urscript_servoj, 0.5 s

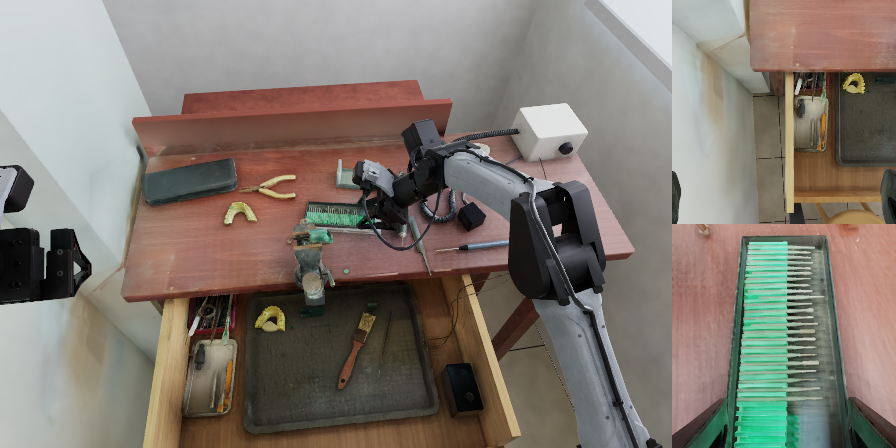R joints 13 149 123 -41 -42 -57, 530 -71 28, 13 72 -68, 98 -19 -2, 59. L joints 12 77 98 -84 6 11, 271 348 318, 46 -1 -89, -1 -100 1, 98. Camera -2 50 727, 59 -7 -81, -12 -99 0
servoj([0.2261, 2.6065, 2.1482, -0.7191, -0.7358, -0.9948]) # right
rq_move(103) # right
servoj([0.2083, 1.3361, 1.7060, -1.4743, 0.1066, 0.1906]) # left
rq_move(0) # left

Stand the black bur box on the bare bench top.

servoj([0.2267, 2.5478, 2.1180, -0.7250, -0.7309, -0.9935]) # right
rq_move(130) # right
